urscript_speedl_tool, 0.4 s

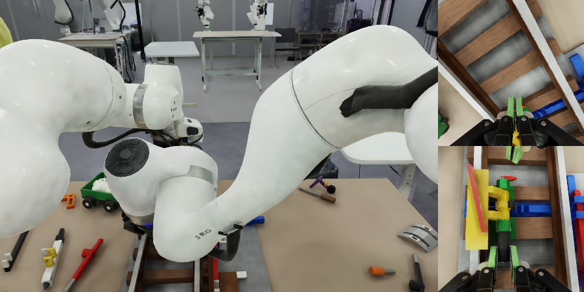R -143 514 600, -2 86 51, 100 -1 5, 16. L -134 493 742, 0 100 -1, 89 -1 -45, 0. Camera 557, 0 43 90, 100 1 0

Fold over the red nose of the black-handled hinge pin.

speedl(in_tool([0.000, 0.000, 0.000, 0.00, 0.00, 0.00]), a=5) # right
rq_move(255) # right
speedl(in_tool([0.002, -0.002, -0.030, 0.00, 0.00, 0.00]), a=5) # left
rq_move(254) # left
